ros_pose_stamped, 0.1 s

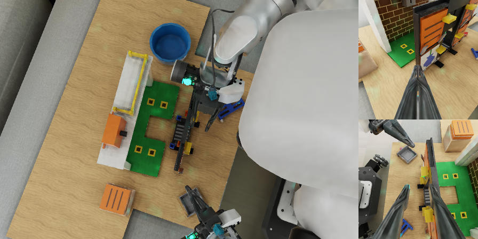R 209 -13 179, -1 77 -64, 100 3 2, 25. L 183 115 105, 77 -58 -26, -60 -80 0, 0. Camera 202 130 955, 6 -17 -98, -94 -34 0
right_pose: {position: {x: 0.2094, y: -0.0127, z: 0.1795}, orientation: {x: -0.625, y: -0.654, z: -0.305, w: 0.299}}
right_gripper: {position: 0.0250}
left_pose: {position: {x: 0.1827, y: 0.1153, z: 0.1048}, orientation: {x: 0.753, y: -0.250, z: 0.577, w: 0.193}}
left_gripper: {position: 0.0000}

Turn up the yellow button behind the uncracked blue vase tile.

right_pose: {position: {x: 0.1983, y: -0.0197, z: 0.1733}, orientation: {x: -0.637, y: -0.625, z: -0.336, w: 0.301}}
right_gripper: {position: 0.0259}
left_pose: {position: {x: 0.1861, y: 0.1033, z: 0.0969}, orientation: {x: 0.750, y: -0.259, z: 0.574, w: 0.200}}
